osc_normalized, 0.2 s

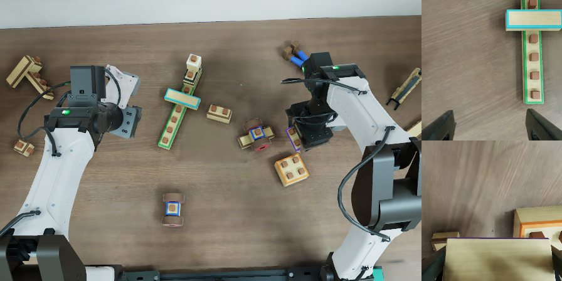R 337 -201 74, -10 12 -99, -96 -29 6, 63. L 379 213 151, 46 -18 -87, -36 -93 0, 53. Camera 29 31 896, 35 -1 -94, -3 -100 0

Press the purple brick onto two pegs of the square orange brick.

[-0.107, 0.015, 0.032, 0.206, 0.074, 0.010, 0.52, 0.000, 0.000, 0.000, 0.000, 0.000, 0.000, -0.12]
